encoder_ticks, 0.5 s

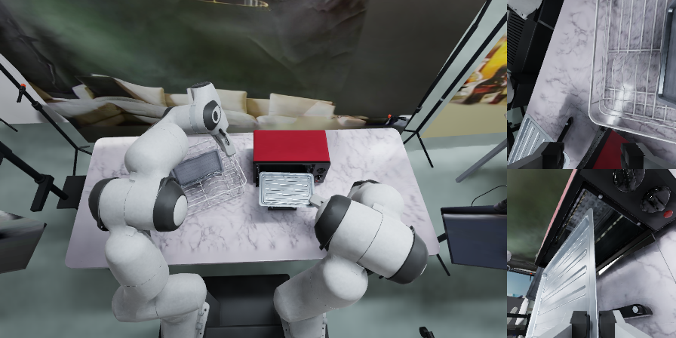R joints 18 -3 -53 -163 90 119 -46, 351 -292 157, 63 64 -44, -3 -54 -84, 8. L joints 7 16 -21 -107 -12 105 -81, 529 47 279, -34 -22 -91, 82 40 -40, 41. Camera -113 -40 1241, 50 -2 -87, -4 -100 0
2256,2018,1443,189,3071,3407,1526,8,2124,2226,1812,828,1906,3243,1124,41

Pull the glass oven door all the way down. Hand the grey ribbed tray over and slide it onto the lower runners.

2253,2290,1509,267,3220,3241,1440,0,2134,2156,1852,702,2028,3439,1167,40
